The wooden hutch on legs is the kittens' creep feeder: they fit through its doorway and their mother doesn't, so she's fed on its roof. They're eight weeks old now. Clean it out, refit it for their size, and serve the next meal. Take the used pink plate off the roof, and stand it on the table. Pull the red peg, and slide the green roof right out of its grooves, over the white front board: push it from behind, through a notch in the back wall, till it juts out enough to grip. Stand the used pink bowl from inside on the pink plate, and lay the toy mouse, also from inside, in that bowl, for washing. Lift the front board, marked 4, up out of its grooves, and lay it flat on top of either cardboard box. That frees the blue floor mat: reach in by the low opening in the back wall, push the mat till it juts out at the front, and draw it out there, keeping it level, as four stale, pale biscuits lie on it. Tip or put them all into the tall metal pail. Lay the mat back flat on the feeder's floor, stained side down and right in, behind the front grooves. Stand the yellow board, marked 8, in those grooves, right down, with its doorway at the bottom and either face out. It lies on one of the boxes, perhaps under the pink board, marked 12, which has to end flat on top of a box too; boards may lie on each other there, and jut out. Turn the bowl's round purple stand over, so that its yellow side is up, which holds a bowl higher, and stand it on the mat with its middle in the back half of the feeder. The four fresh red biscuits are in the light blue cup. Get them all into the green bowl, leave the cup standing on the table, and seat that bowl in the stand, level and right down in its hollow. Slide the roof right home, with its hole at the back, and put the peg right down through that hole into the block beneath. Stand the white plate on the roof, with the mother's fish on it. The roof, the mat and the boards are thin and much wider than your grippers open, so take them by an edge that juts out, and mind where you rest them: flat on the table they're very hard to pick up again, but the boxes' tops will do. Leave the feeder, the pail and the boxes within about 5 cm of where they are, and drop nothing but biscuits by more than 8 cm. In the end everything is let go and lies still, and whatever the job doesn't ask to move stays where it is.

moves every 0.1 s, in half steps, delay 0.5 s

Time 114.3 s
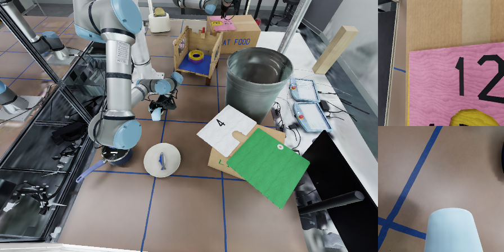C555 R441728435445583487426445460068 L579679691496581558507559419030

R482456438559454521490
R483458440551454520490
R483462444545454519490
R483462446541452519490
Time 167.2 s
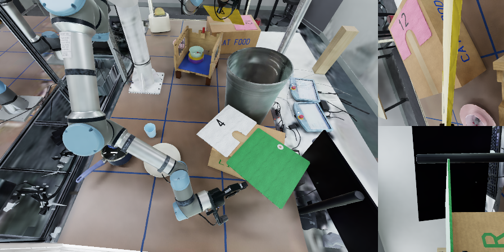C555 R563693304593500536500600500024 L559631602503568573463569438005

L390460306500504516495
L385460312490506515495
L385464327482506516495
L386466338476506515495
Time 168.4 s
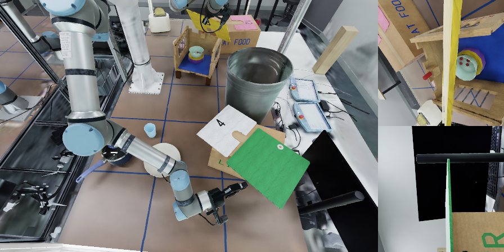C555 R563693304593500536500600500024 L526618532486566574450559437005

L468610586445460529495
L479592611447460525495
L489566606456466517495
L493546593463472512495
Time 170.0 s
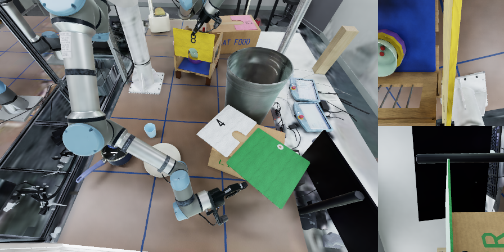C555 R563693304593500536500600500024 L508644537450585518467500406005

L511500525507500507495
L508504517505500505495
L505508509
L502512504
L502516502
L502520502
L502524500
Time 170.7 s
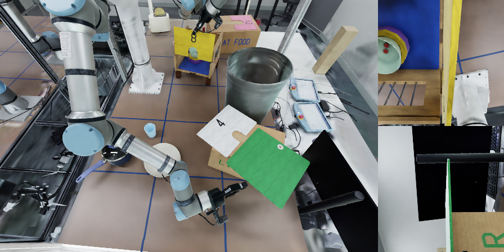C555 R563693304593500536500600500024 L509644540447583520467501406005

L500524498
L500524498
L502520496
L503516496
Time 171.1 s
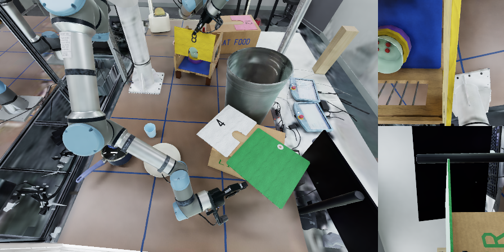C555 R563693304593500536500600500024 L509645541446582520467501406005

L502520496
L500524498500500498495
L496530498
L492536499500500496495
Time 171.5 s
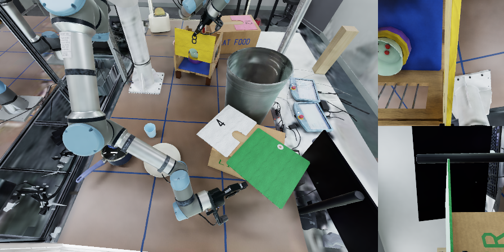C555 R563693304593500536500600500024 L510647541446582520467501406005

L488542501497500494495
L486548502497500492495
L488556501497502494495
L490562499
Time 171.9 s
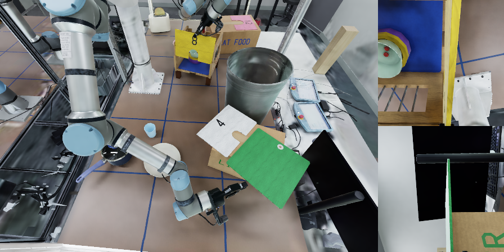C555 R563693304593500536500600500024 L510649541446582520467501406005

L492568499
L494574499
L496576498
L496578498
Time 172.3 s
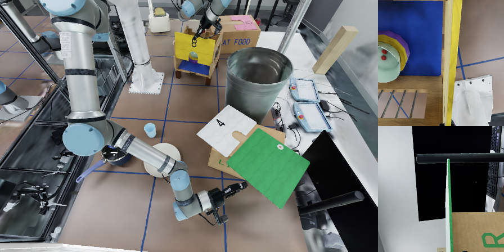C555 R563693304593500536500600500024 L510654541448583519467501406005

L498578498
L498578498
L498568498
L498560498
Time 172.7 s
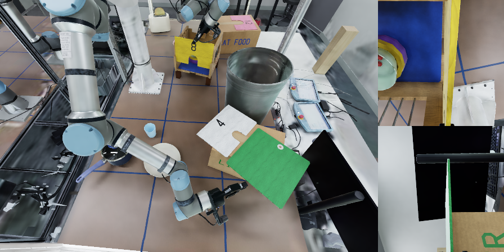C555 R563693304593500536500600500024 L509661541449584519467501406005

L498548498
L498540500
L498528500
L498518500
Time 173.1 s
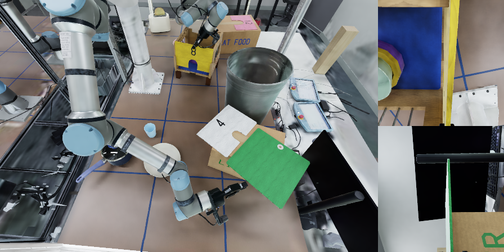C555 R563693304593500536500600500024 L509670541449584519467501406005

L498512500
L498508498
L498506498
L498504498
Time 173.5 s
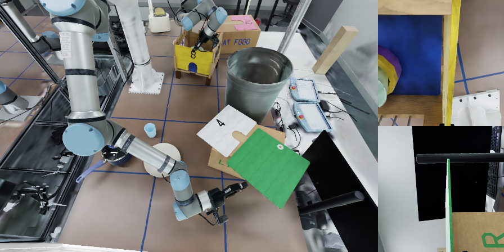C555 R563693304593500536500600500024 L509676541449584519467501406005

L498504498
L498504498
hold
hold
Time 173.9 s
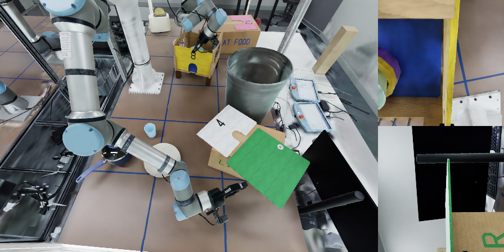C555 R563693304593500536500600500024 L509678541449584519467501406005

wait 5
R513500507 L498502500500500500519
R528500513 L498502500500500500519
R551500522 L498502500500500500519
R570498528 L498504500500500500519
R572498528 L505490495500500500508
R570498528 L513478492
R551498520500500500476 L531450486500500500516
R534498512500500500476 L546422482500500498516
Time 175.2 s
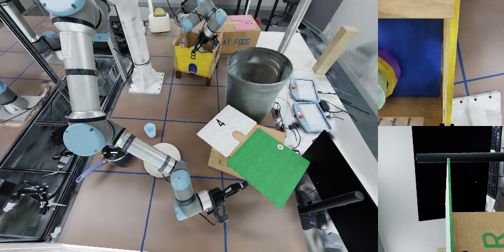C555 R565693304593500536500600500024 L509678541449584519467501406011

R519500506500500500476 L564398512499500494516
R510500503 L578380545501500490516
R506502501500500500490 L581382591498500484500
R504500502500500500495 L580386627496500480500
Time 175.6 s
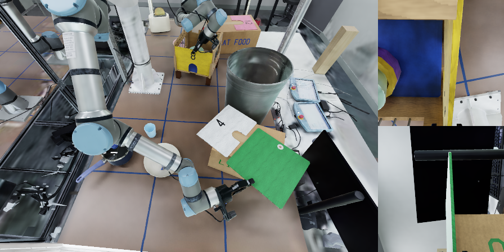C555 R573692308593500536500600500024 L509677541449584519467501406024

R502500500500500500495 L569404657491500473500
R502500500500500500495 L560422680488500469500
L547442694485500461500
L540456703483500458500
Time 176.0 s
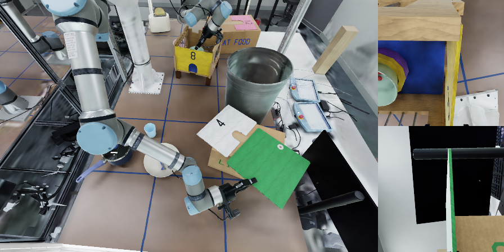C555 R576692309593500536500600500005 L516667542450585519467502406040

L531474706482502452500
L527488706480502448500
L520506685479502446500
L516520665480502448500
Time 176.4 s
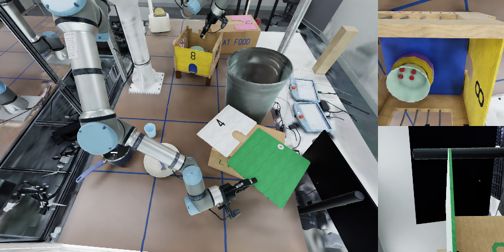C555 R576692309593500536500600500005 L525655559459590516467502405040

L509526622483502456500
L504528586486502465500
L502520552491500477500
L501514528494500487500
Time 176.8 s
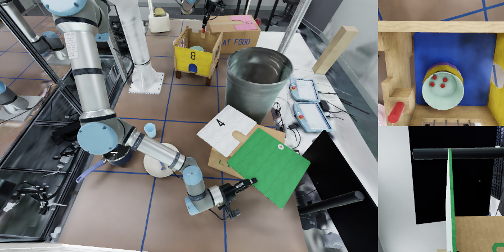C555 R576692309593500536500600500005 L530651584477597509467501406040

L502508514497500492500
L500504504
hold
hold
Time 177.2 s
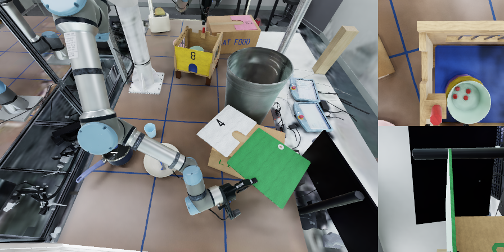C555 R576692309593500536500600500005 L531654600496600502467501406040

hold
hold
R500484500 L500518498
R500468500 L500532500
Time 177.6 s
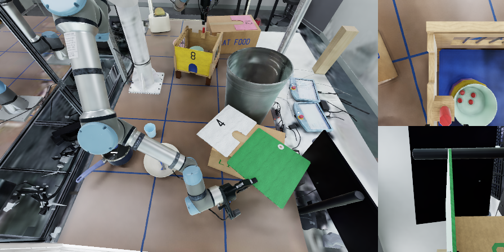C555 R576692309593500536500600500005 L531656603500600500467500406040

R500438500 L500556500
R498414500 L502576500
R486388516506494497495 L502580500
R474370533513488494495 L500578500
R453354564519480492495 L500556502500500500460
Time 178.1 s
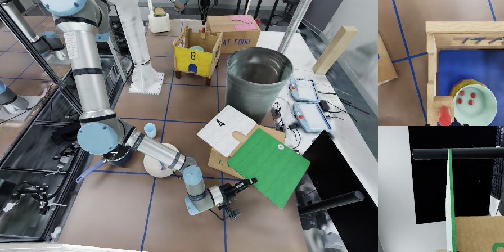C555 R576692309593500536500600500005 L531656603501600500467500406040

R436342590525474489495 L500538502500500500460
R421342616525470489495 L500522502500500500460
R411342634525468489495 L500512502
R407354652523468489495 L500506500500500502474
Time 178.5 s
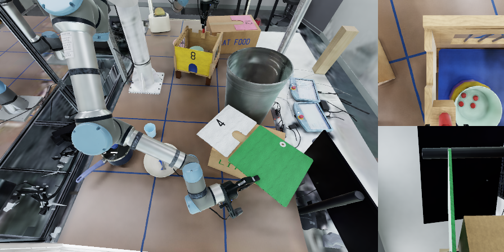C555 R576685309593500537500600500005 L531662603501600500467500406040

R405362663519470490495 L500504500500500502481
R409380678513472490495 L500504502500500502482
R410394690507474491495 L500504502500500502482
R417414701501478492495 L500492502
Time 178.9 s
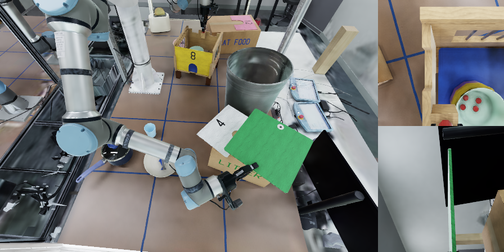C555 R571667317590493544504600509005 L531669603501600500466500406026

R420426707495480491495 L500478502
R425440712493484491495 L500454502
R427452716491486489495 L500432502
R427462718489490489495 L500428502
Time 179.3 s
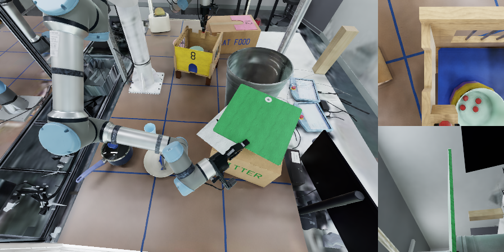C555 R558648338582484555506598519005 L531669603501600500466500406018

R428470720488492487495 L500430502
R423478719490496487495 L500450502
R421484717492498485495 L502466502
R411492714492498485495 L502480502
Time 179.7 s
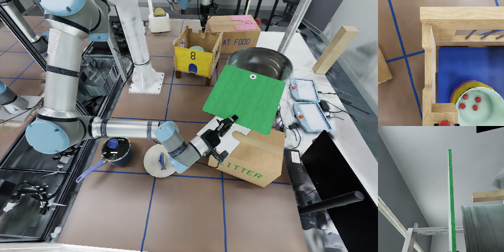C555 R549639362576482563508598518005 L531667603500600500466500406018

R402498709494500485495 L502488502
R387506699494500485495 L502492500
R374510690494500487495 L502496500
R362520678495500489495
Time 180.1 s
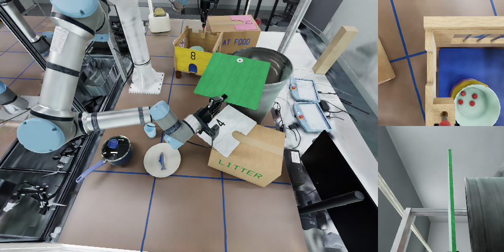C555 R540636389572481566513598514005 L531660603500600500466500406018

R353528671495498491495
R350550661494498497495
R351568655492498501495
R361596648491498511495
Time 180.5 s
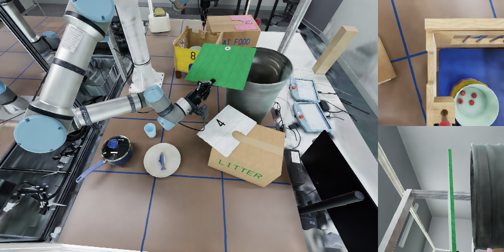C555 R531635411571479568518598512005 L531658603500600500466500406018

R370616642490498517495
R384634639489496525495
R396646639487496530495
R415638635488496532495
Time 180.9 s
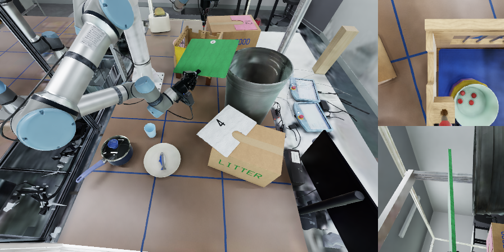C555 R512639436569477569523597509005 L531658603500600500466500406018

R433628631490496531495
R455598610491496525495
R471574592492498521495
R483546562496498515495
